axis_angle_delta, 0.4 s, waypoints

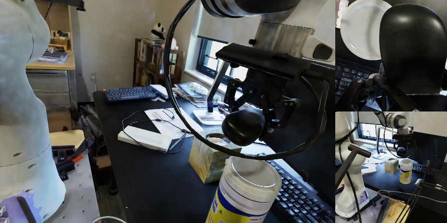R 439 -146 263, 0 2 -100, -20 98 1, 72. Camera 85 -369 455, 48 77 -43, 87 -47 14

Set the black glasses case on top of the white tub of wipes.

position: -3.2 -5.6 -1.9; rotation: -0.94 0.23 0.25 0.9; gripper: 3.2
